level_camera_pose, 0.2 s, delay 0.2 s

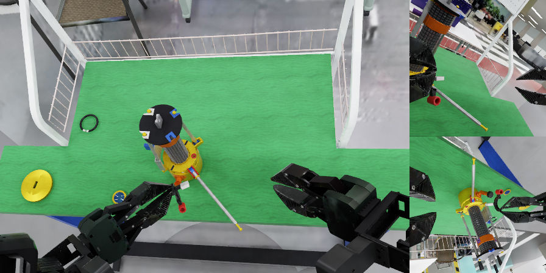R 17 679 199, -71 51 48, -15 -78 61, 19. L -191 712 205, 69 33 65, 26 72 -65, 6. Camera 874, -15 91 39, 99 16 0
R504670300429551548485422561019 L452678301569533565526572435006

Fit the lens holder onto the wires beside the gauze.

L465675301576529558521574436000
